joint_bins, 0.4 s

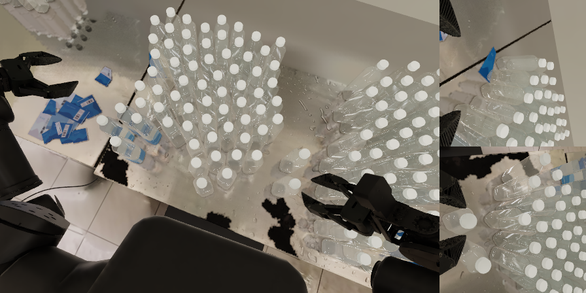R joints 15 -44 -9 -154 9 64 79, 295 -183 245, 20 58 -79, 95 -32 1, 40. L joints 2 27 53 -100 -16 33 -93, 379 543 231, 70 -42 -58, -49 -87 4, 95. Camera 162 7 864, 24 9 -97, 36 -93 0

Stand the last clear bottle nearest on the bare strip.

170 142 73 144 109 82 137 109 128 128 128 128 128 128 128 255
